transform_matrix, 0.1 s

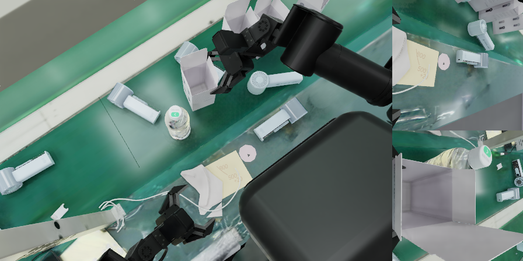R 394 -104 164, 14 71 -69, 98 -21 -1, 71. L 149 94 125, 7 -82 -57, -100 -9 0, 98. Camera 173 91 950, 16 -11 -98, -58 -82 0
right matrix: 0.150 0.978 0.145 0.394 0.671 -0.208 0.711 -0.104 0.726 -0.009 -0.688 0.164; gripper: 0.071
left matrix: 0.047 -0.996 0.074 0.149 -0.569 -0.088 -0.818 0.094 0.821 -0.004 -0.571 0.125; gripper: 0.098

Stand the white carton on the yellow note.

right matrix: 0.143 0.979 0.149 0.395 0.671 -0.206 0.712 -0.106 0.728 -0.002 -0.686 0.186; gripper: 0.030
left matrix: 0.047 -0.996 0.074 0.149 -0.568 -0.088 -0.818 0.094 0.822 -0.004 -0.570 0.125
